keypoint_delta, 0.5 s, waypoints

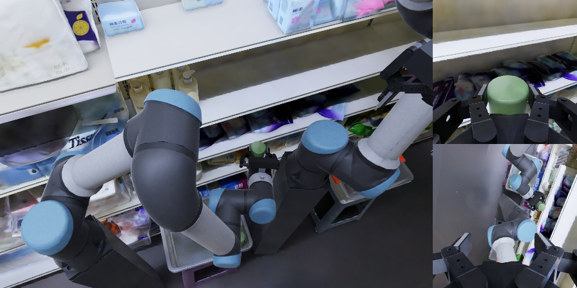R 270 337 236, -1 99 10, -58 -9 81, 85. L 152 929 538, 6 35 93, 100 0 -7, 51. Camera 939, 0 85 52, 100 0 0

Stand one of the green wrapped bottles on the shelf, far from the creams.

R500500500500500500500500500 L457342625428488512508489497
